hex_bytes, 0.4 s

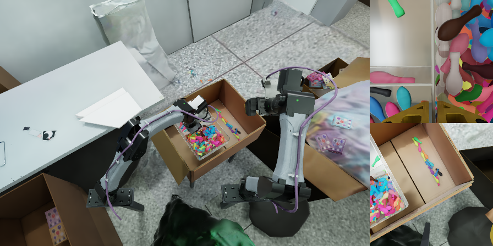R 286 664 407, -4 87 48, 100 1 6, 92. L 27 933 450, 19 98 11, 53 -1 -84, 2. Camera 988, -2 89 46, 100 2 0

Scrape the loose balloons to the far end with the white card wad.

7F87F98018067FF7F80027B17FCC538048037F4FFF
